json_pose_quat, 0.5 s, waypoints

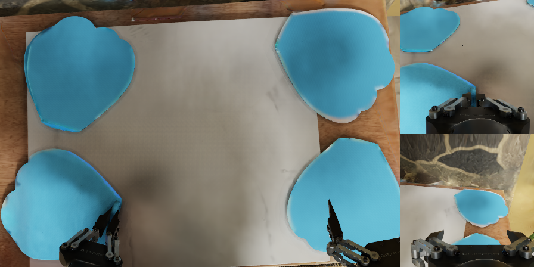R 313 -207 121, 82 14 -55, 18 -98 2, 103. L 282 160 12, 65 -17 -74, -25 -97 0, 9. Camera 298 3 837, 13 3 -99, 1 -100 -3
{"right": {"position": [0.313, -0.207, 0.121], "rotation": [0.034, -0.876, -0.085, -0.473], "gripper": 0.103}, "left": {"position": [0.282, 0.160, 0.012], "rotation": [0.047, 0.926, -0.115, 0.355], "gripper": 0.009}}

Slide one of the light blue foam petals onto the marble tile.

{"left": {"position": [0.278, 0.143, 0.035], "rotation": [0.068, 0.917, -0.177, 0.351], "gripper": 0.000}}
